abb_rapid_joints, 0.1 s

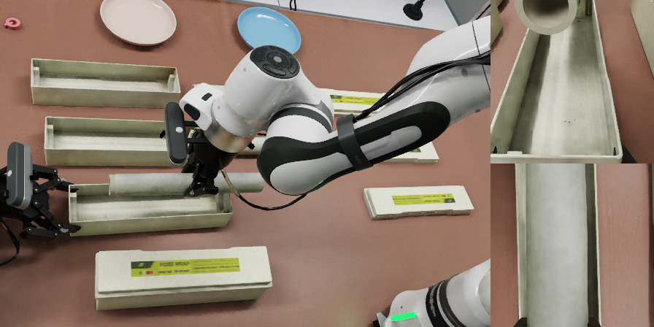R joints 18 20 38 -128 -13 150 -26, 300 -36 120, -1 14 -99, 100 1 -1, 42. L joints 51 79 -55 -160 -2 202 111, 290 171 31, 4 -87 -49, -100 -4 0, 81. Camera -113 183 892, 48 -36 -80, -17 -93 32
T_ROB_R: MoveAbsJ [18.2,19.8,38.1,-127.9,-12.8,150.0,-25.7], vmax, fine, tool0;
T_ROB_R: g_MoveTo 42.1;
T_ROB_L: MoveAbsJ [51.5,79.5,-55.3,-159.9,-1.7,202.2,111.0], vmax, fine, tool0;
T_ROB_L: g_MoveTo 80.8;

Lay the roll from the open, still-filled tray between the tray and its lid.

T_ROB_R: MoveAbsJ [9.8,10.6,43.2,-138.4,-3.5,153.0,-36.0], vmax, fine, tool0;
T_ROB_R: g_MoveTo 2.7;
T_ROB_L: g_MoveTo 40.1;
